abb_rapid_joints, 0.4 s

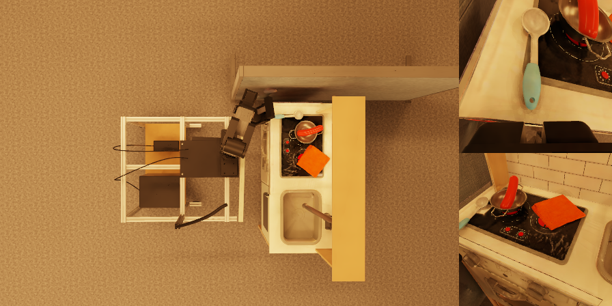R joints 70 91 22 -11 47 53, 153 131 -39, 72 -15 -68, 10 -95 31, 0. Camera -57 16 2009, 3 -1 -100, 100 0 3
MoveAbsJ [70.0,91.5,21.8,-11.5,46.8,53.0], vmax, fine, tool0;
g_MoveTo 0.0;

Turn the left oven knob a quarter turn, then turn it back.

MoveAbsJ [69.8,92.2,21.1,-10.1,46.7,53.0], vmax, fine, tool0;
